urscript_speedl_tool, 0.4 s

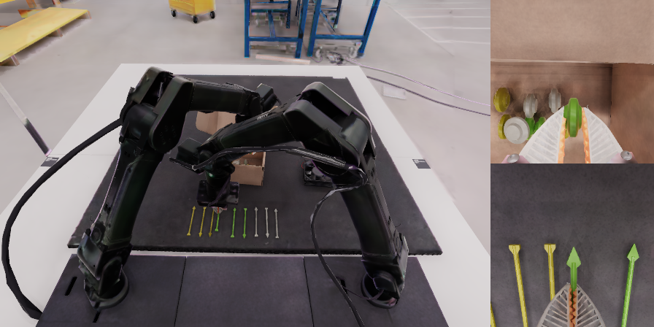R -69 595 439, -6 99 10, 100 6 -4, 2. L 19 557 640, 7 94 34, 99 -4 -10, 9. Camera 629, 0 69 72, 100 0 0

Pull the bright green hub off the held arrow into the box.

speedl(in_tool([-0.003, 0.000, 0.021, 0.00, 0.00, -0.01]), a=5) # right
rq_move(255) # right
speedl(in_tool([-0.010, 0.002, 0.027, 0.01, 0.00, 0.00]), a=5) # left
rq_move(255) # left
